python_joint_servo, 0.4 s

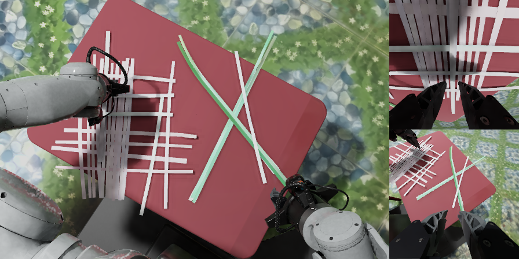R joints -58 -35 8 -110 46 33 -3, 287 -80 160, 24 44 -87, 87 -49 0, 27. L joints 84 -35 -33 -75 75 -7 -33, 278 407 19, 26 17 -95, -54 84 0, 23. Camera 127 36 1172, 16 11 -98, 56 -83 0
right.servo_j([-1.018, -0.604, 0.131, -1.921, 0.795, 0.578, -0.060])
right.gripper.move(0.027)
left.servo_j([1.470, -0.602, -0.583, -1.312, 1.315, -0.124, -0.571])
left.gripper.move(0.023)

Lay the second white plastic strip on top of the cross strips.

left.servo_j([1.496, -0.534, -0.598, -1.414, 1.284, -0.111, -0.606])
left.gripper.move(0.024)
